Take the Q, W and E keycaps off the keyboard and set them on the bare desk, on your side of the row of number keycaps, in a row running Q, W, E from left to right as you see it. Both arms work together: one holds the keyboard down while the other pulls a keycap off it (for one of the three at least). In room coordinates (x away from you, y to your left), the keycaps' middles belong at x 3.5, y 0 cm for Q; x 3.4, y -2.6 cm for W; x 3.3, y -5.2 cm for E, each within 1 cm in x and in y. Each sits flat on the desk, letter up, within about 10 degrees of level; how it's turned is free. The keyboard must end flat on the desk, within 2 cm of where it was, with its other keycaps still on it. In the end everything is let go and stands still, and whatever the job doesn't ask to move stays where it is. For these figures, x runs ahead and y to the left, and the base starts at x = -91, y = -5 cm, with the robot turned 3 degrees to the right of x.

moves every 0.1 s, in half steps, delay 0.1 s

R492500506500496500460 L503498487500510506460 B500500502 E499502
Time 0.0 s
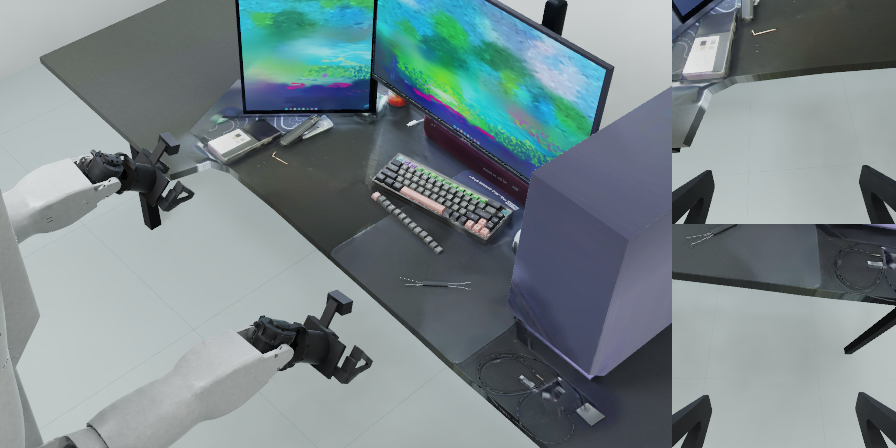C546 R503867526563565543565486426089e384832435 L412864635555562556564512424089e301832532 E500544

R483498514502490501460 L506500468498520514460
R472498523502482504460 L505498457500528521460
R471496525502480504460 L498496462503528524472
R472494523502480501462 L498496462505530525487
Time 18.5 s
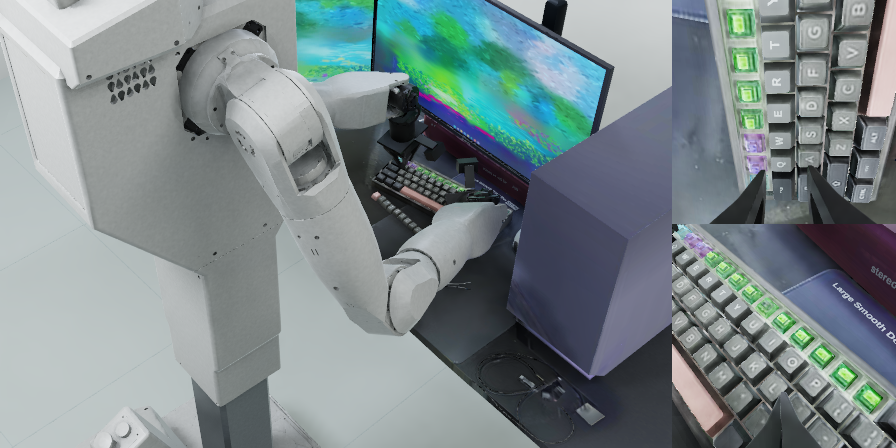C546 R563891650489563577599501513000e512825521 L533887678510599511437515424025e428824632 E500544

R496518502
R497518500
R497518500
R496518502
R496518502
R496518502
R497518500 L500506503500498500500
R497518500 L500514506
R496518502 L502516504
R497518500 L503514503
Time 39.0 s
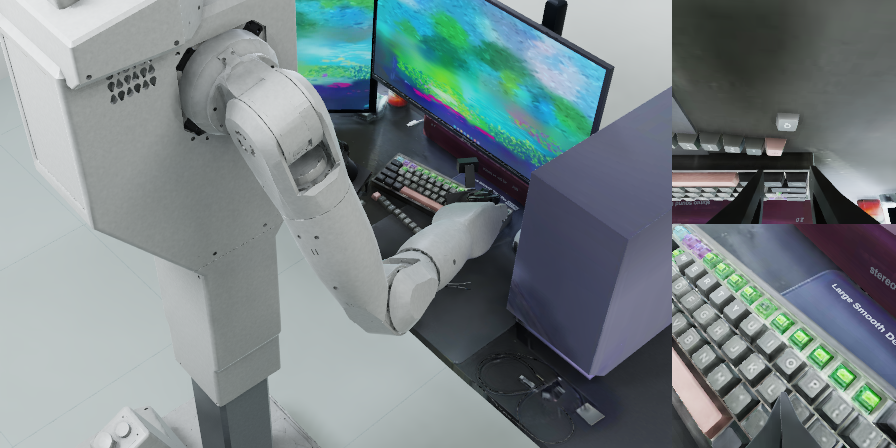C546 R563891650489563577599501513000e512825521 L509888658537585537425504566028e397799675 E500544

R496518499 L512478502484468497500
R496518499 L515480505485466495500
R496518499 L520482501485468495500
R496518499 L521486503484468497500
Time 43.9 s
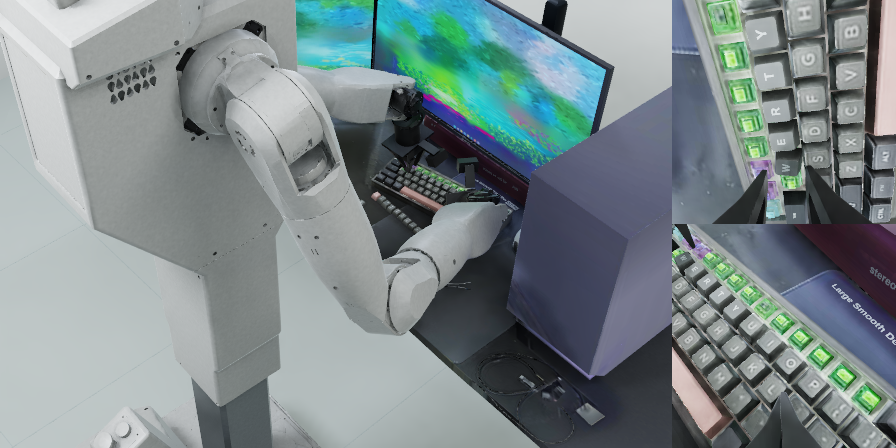C546 R563891650489563577599501513000e512825521 L536890677511599510428515432023e426816651 E500544

R496520499 L504508498
R496518499 L503506500
R496518499 L501504498
R496518499 L501502498
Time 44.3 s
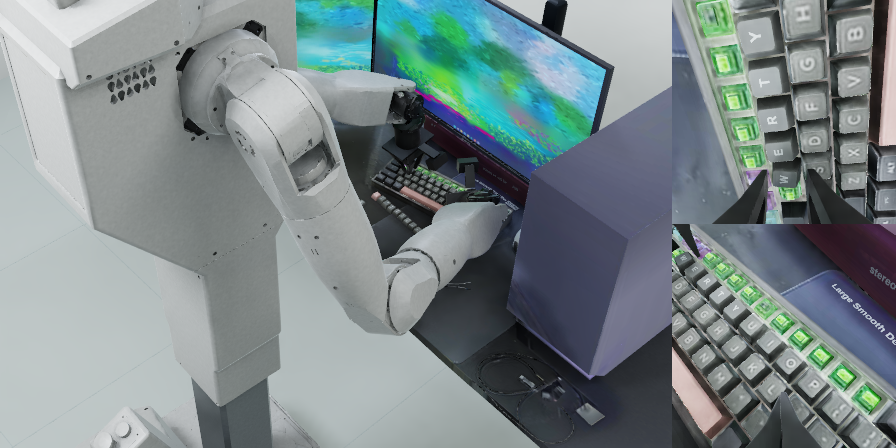C546 R563891650489563577599501513000e512825521 L536892677511599510428515432023e427816650 E500544

R496518499
R496520499
R496520499
R496518499
R496518499
R496518499
R496518499
R496518499
R496520499
R496520499
R496518499
R496518499
R496518499
R496518499
R496520499 L503500500
R496520499 L501500498500500500476
R496518499 L502498501500500500476
R496518499 L502498501500500500484
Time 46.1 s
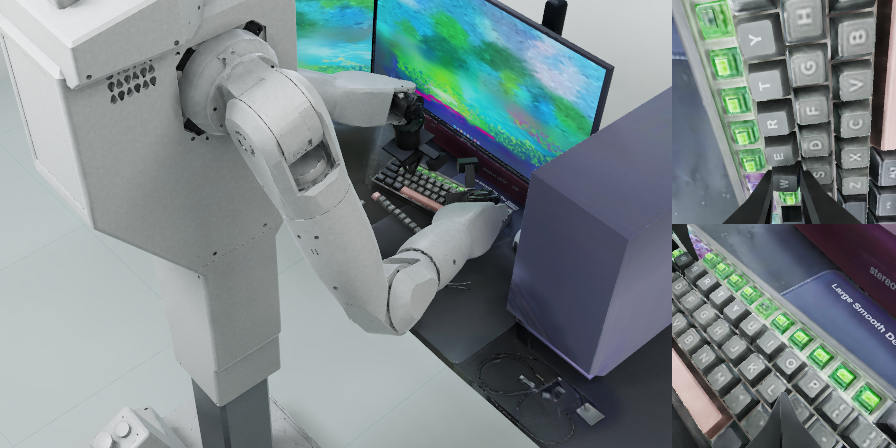C546 R563891650489563577599501513000e512825521 L537892677512599510428515432016e427816650 E500544

R496518499 L500498500500500500484
R496518499 L500498500500500500484
R496518499 L503492503
R496520499 L503488503
R496520499 L503486505
R496518499 L506482505
R496518499 L506476505
R496518499 L506472502
R496520499 L504468498
R496520499 L505462497
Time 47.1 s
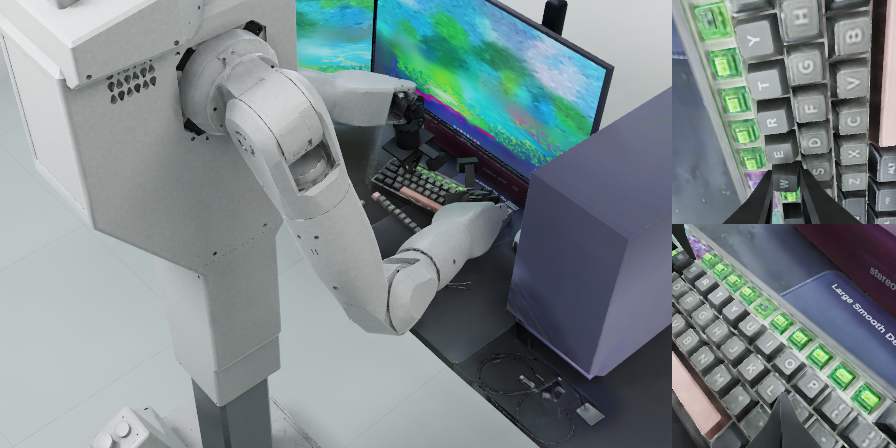C546 R563891650489563577599501513000e512825521 L536891677511599510428515433016e427816650 E500544

R496518499 L506472500
R497518497 L502490501
R496520499 L499498504
R496520499 L497500503
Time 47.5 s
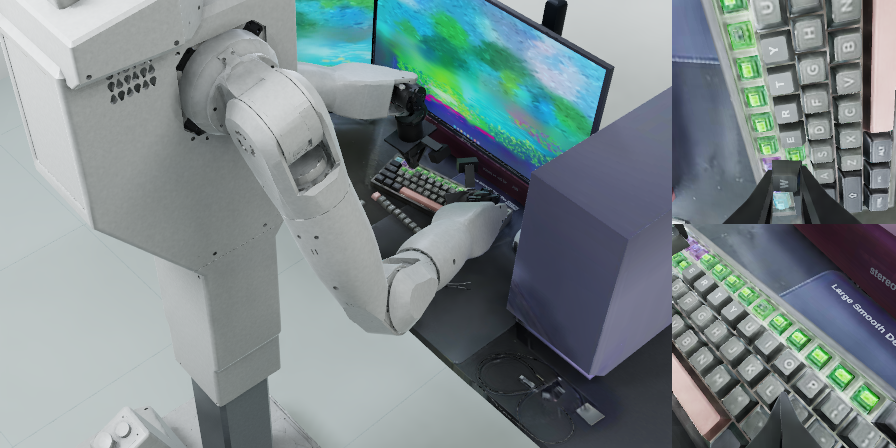C546 R563891650489563577599501513000e512825521 L538886676512599510428516433016e425815652 E500544

R497518497
R497518497
R496518499
R497520497
R497520497
R496518499
R496518499
R497520497
R497520497
R497520497 L483496486
R496518499 L468492470
R496518499 L451494456
R497518497 L438504452
R497520497 L440508454
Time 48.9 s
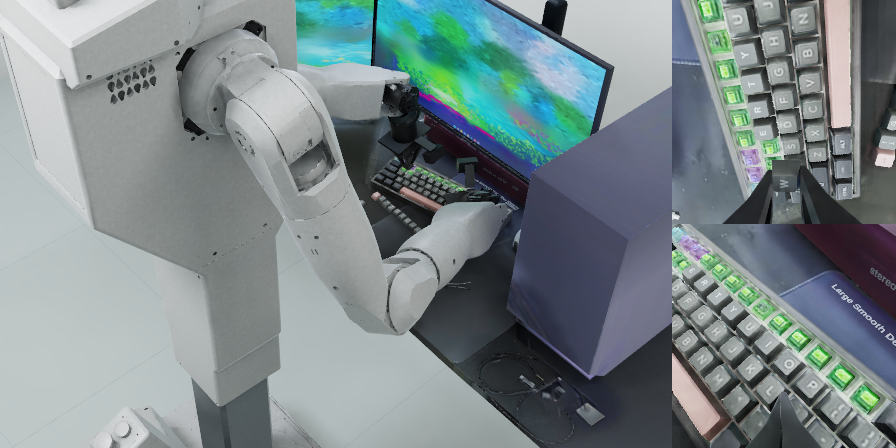C546 R563891650489563577599501513000e512825521 L533883670513599509429516432016e419817651 E500544

R497520497 L441510452e444520473
R497518497 L445510450e445522466
R497518497 L445516448
R497518497 L450522447
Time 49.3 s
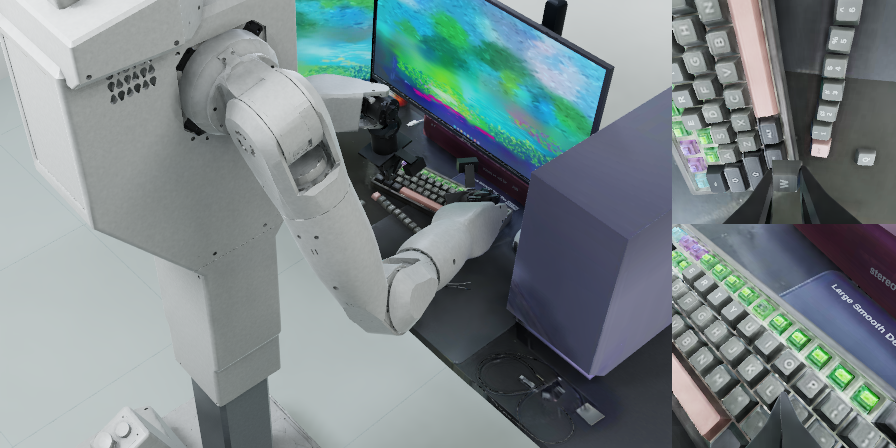C546 R563891650489563577599501513000e512825521 L522884661513599510429516432016e408820648 E500544

R496520499 L453526457
R496520499 L458524467e464520456
R497518497 L467520471e471520451
R497518497 L478526473
